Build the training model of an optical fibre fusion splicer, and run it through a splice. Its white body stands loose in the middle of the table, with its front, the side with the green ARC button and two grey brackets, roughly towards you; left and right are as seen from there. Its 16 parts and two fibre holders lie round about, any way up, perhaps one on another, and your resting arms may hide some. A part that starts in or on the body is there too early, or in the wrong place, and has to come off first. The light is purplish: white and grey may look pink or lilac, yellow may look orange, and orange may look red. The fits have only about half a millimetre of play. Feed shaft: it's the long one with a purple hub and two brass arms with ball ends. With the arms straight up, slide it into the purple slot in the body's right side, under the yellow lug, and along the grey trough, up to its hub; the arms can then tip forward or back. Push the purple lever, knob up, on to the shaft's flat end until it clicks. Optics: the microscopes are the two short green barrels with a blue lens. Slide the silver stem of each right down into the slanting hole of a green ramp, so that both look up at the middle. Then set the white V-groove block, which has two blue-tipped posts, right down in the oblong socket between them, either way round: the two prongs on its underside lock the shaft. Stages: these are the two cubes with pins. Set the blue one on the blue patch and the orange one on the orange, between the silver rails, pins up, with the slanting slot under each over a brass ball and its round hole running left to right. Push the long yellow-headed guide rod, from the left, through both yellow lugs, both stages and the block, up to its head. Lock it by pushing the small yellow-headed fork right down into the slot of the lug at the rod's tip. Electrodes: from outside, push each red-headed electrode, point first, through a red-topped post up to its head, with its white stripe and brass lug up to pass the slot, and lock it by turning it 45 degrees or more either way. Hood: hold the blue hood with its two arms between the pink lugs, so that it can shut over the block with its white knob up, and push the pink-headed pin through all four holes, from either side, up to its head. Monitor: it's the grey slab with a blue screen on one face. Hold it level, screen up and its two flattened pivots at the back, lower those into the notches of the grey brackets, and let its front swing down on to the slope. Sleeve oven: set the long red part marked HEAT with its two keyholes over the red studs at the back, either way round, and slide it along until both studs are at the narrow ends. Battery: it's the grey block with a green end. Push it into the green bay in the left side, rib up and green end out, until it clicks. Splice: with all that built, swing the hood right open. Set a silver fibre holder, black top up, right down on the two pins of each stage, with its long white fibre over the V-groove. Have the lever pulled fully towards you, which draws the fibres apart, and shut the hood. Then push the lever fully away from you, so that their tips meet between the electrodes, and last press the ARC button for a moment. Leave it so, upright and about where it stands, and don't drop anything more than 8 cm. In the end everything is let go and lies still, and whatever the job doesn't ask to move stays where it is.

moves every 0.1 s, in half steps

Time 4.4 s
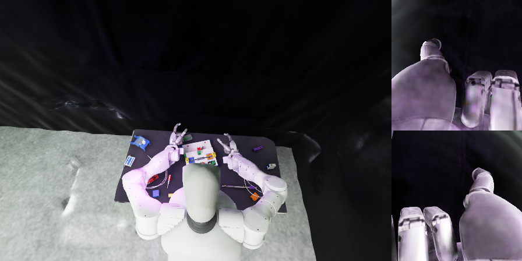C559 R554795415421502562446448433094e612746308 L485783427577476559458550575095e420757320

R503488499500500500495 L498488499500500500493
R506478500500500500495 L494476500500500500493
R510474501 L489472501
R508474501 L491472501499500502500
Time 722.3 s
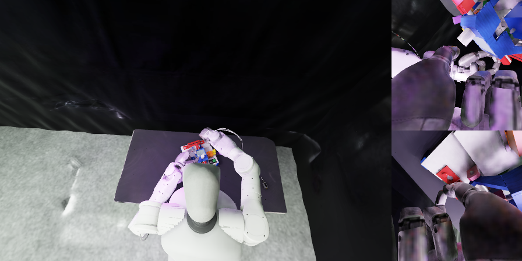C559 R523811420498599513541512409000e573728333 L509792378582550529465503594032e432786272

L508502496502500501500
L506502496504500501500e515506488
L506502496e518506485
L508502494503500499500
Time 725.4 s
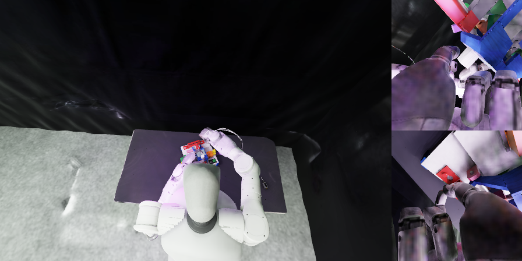C559 R523811420498599513541512409000e573728333 L520799380581550531465500593032e445790272

L502500501501500503480
L500500500501500503480
L500500500500500500494
hold
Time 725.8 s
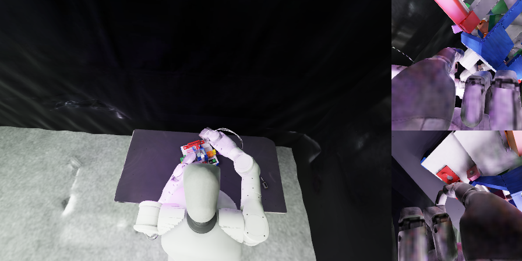C559 R523811420498599513541512409000e573728333 L520799380581550531465499594018e445790273

hold
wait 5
L497492508491500497500
L493484515481500494500
L492480518479500493500
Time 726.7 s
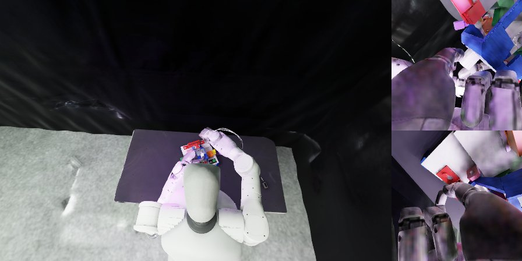C559 R523811420498599513541512409000e573728333 L520797382582550527465507593018e446790274

L495488513487500495500
L495490513487498495500
L492484518479498493500
L491482520477500492500
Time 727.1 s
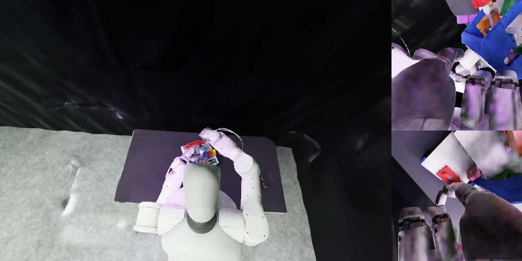C559 R523811420498599513541512409000e573728333 L518793385585548521466521591018e449790278

L494490511489500496500
L495492513489500496500e523500512
L491488520479500493500e530498523
L492486523477498492500
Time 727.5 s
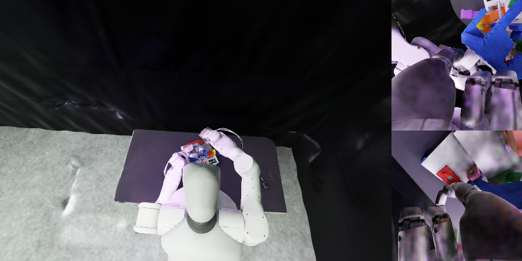C559 R523811420498599513541512409000e573728333 L517790389588546514467536587018e454790283

L495492513487498495500
L497498503
Le493500502
Le489500502
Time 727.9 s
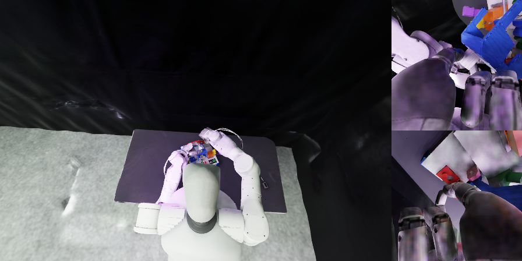C559 R523811420498599513541512409000e573728333 L516789391588545512467540586018e457789285

Le490500503
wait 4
L500502500504496493500
L500502500508492484500
L500502500506492481500
L500500500506492481500
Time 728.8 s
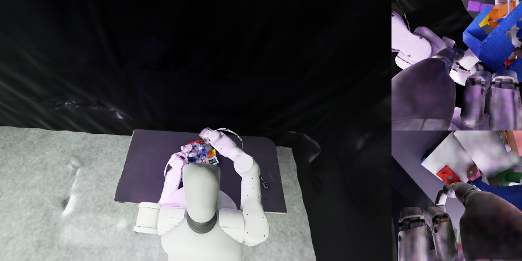C559 R523811420498599513541512409000e573728333 L516789390592534519468539586018e457790281

L500500500504494489500e484502490
Le481500500
hold
hold
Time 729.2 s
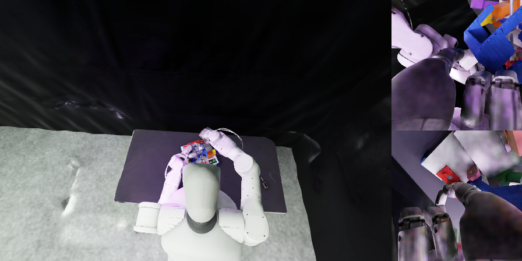C559 R523811420498599513541512409000e574728333 L516789390593531521467540586018e456790280

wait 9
R509494492500504500532 L499498504497500497500
R518490485500508500532 L497498509494502494500
R522486486501510503518 L497496509494502494500
R522486486501510503500 L497496509493502496500e482498517
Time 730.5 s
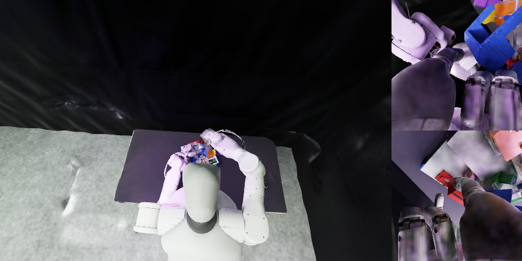C559 R526809417498599513536513407029e580724332 L516789392594528519470545584018e456790282

R522488486499508502500 L497496509494502494500e476496519
R523488489499508502500 L495496509494502494500
R523488487501510503500 L495498509494502494500
R518490489502508501500 L497498508495500496500
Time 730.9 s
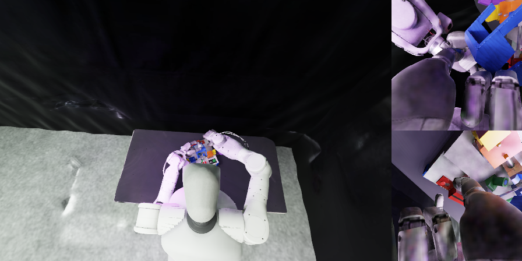C559 R531807414497599513530513405030e586721331 L515788394596524516473550583018e453789285

R518488491500508500500 L497498509495500496500e482496515
R519488487499508502500 L496498511493502496500e476494519
R522488486501508503500 L494498511492502497500
R522488486501510503500 L495498509493500496500
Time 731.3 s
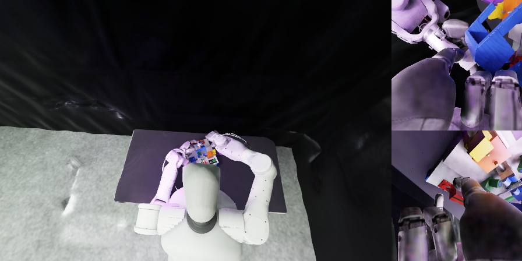C559 R535805411497599513524514404030e592718329 L514787396597522514476555580018e451788289

R522488486501510503500 L495498509491500495500
R522488486499508502500 L496498511491500495500e483494518
R522488486499508502500 L497500509493500496500e476492519
R518490489502508501500 L496500507494500498500
